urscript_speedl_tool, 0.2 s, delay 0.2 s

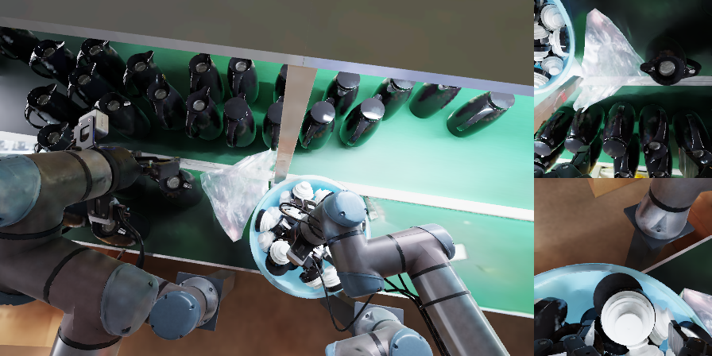R 56 804 6, -32 92 -24, -76 -10 64, 77. L -234 558 192, 22 87 44, -97 14 22, 87. Camera 1001, 0 97 26, 100 0 0

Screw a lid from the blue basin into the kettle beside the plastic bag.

speedl(in_tool([-0.001, 0.002, 0.046, -0.01, 0.01, -0.01]), a=5) # right
rq_move(41) # right
speedl(in_tool([0.034, -0.041, -0.026, 0.30, 0.04, 0.02]), a=5) # left
rq_move(1) # left
